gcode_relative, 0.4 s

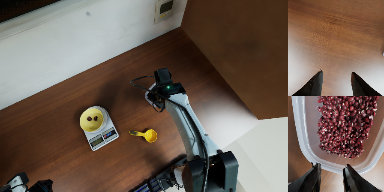R 362 -329 99, 25 8 -97, -90 -36 -26, 27. L 250 228 168, 32 9 -94, 27 -96 0, 41. Camera 226 -196 726, 27 -14 -95, -49 -87 0

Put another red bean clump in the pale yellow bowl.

T1 G91 G1 X-0.8 Y-9.2 Z-0.8 A0.2 B0.0 C0.1 S28.0
T2 G91 G1 X0.0 Y0.0 Z0.0 A0.0 B0.0 C0.0 S40.7
